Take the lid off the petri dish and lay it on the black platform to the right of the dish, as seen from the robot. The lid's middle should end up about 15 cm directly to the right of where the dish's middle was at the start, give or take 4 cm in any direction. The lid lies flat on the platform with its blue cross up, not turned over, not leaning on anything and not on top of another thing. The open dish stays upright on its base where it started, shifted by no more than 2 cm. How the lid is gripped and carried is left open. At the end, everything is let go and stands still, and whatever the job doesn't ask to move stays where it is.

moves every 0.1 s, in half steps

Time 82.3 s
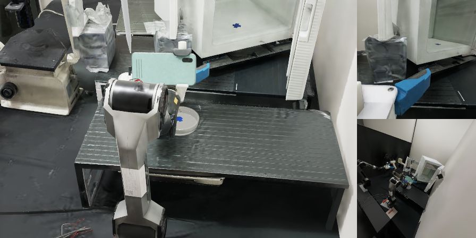C538 R504666523520501598598499480146

R496494473491500501500
R493488443481500503500
R490482423476502506500
R488476416474502505500
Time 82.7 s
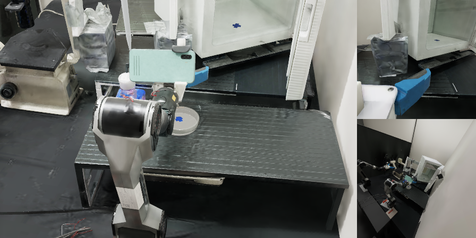C538 R502664515520511597598499480146

R491482419474502505500
R492486417474502505494
R492480417474502505494
R492474422476502506500
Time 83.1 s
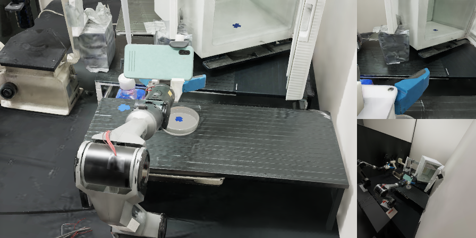C538 R501663501521528594598498479140

R494474418474502505500
R497476415474504507500
R498480418474504505500
R497482415474504507493
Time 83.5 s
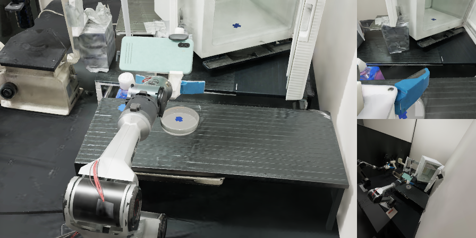C538 R500660488521543588598498478138

R499484411474506507493
R500484418475506507500
R500488420475506507495
R500490425475506507495
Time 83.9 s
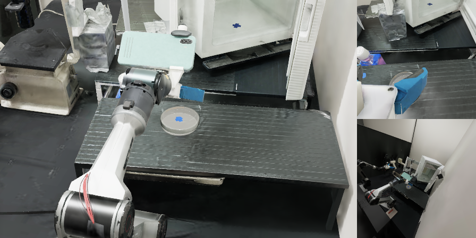C538 R500659475522557579597499475130

R498492430478506506500
R499492448485504505500
R503496456490506504494
R506496464490506503494
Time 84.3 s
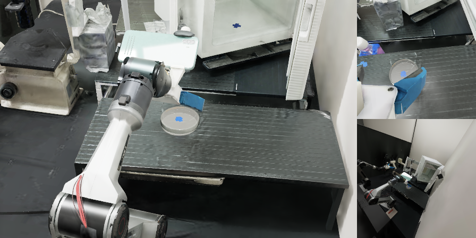C538 R500659466522566572596499472125

R504496469492506503500
R506494474494506504500
R507496477494506504500
R504496478495506502500
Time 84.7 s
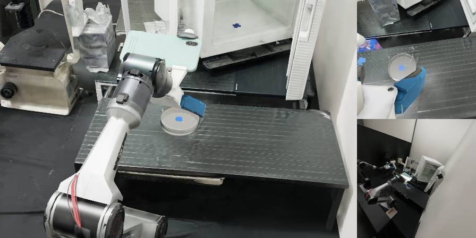C538 R501660462523569568595500469123

R502496479495504502500
R502496479495504502500
R504494484
R504494491
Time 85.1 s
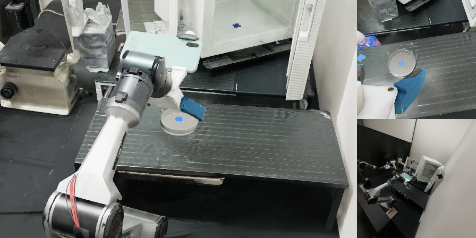C538 R500660460522572566595500468123

R502492494
R504490495
R501492496
R501490496
R501492498
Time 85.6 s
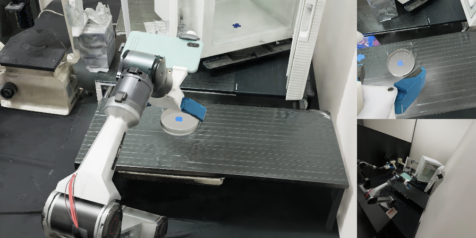C538 R501660459523572566594500467123

R500496500
R500498500
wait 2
R504512517
R510524534
R513538542
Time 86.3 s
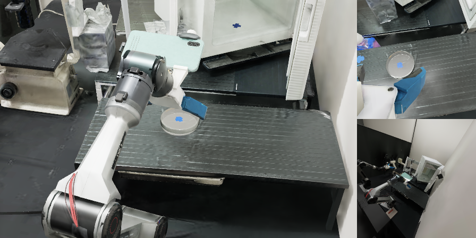C538 R502660461524571567594500467123

R516552545
R512556535499500502495
R509552527500500500495
R505540519500500500492
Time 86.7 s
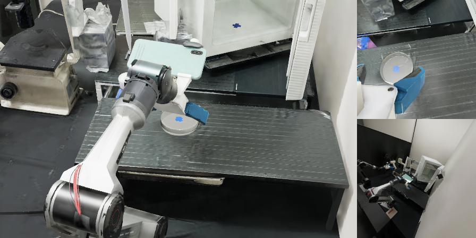C538 R503668466523571567594500467117

R505530515500500500492
R503520510500500500492
R501514507500500500492
R502512505499500502492
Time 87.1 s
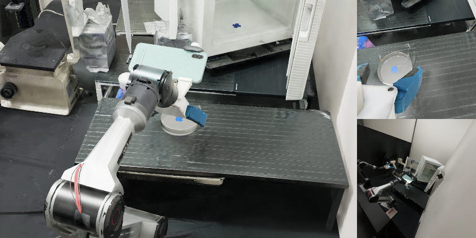C538 R504670467523571567594500467105

R502510505500500500492
R500510504498500499492
R500510504498500499492
R501508503499500502492
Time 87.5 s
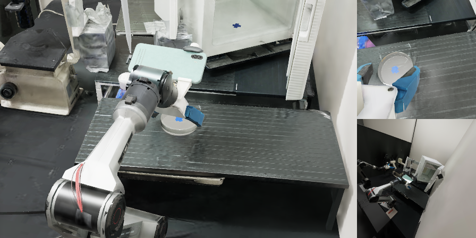C538 R503671467523571567594500467092

R504506501500500500492
R502502501500500500492
R499500502500500500492
R500500500500500500492
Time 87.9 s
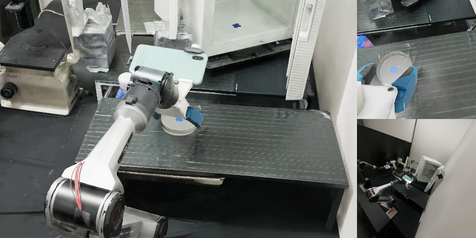C538 R504671467523571567594500467082

R500498500500500500492
R500498500500500500495
R500500500500500500495
R500494500500500500506
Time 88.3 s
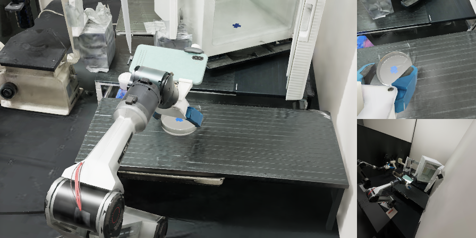C538 R504672467523571567594500467081

R500490500
R500478500
R499470497
R499466497
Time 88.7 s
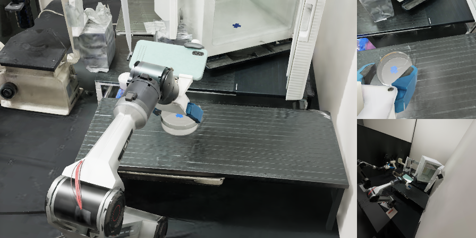C538 R504668468523570567595500467081

R499466497
R500478496
R498490495
R498498495
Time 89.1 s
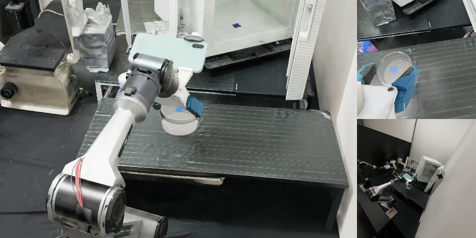C538 R504665468523570567595500468081

R498498495
R500498496
R499498497
hold
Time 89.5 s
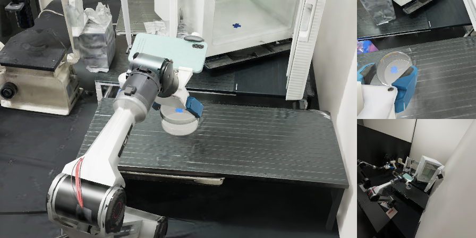C538 R504665467523571567595500467081

hold
hold
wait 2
R525498493500510500500
R550494488500518500500
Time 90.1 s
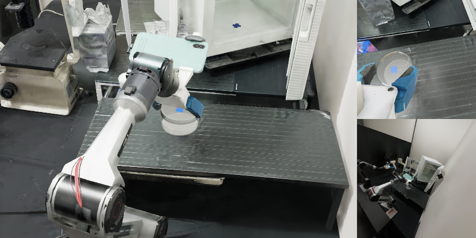C538 R504665467523571567594500466081

R574494482500524500500
R584494479500526500500
R569496482500522500500
R569500482500522500500
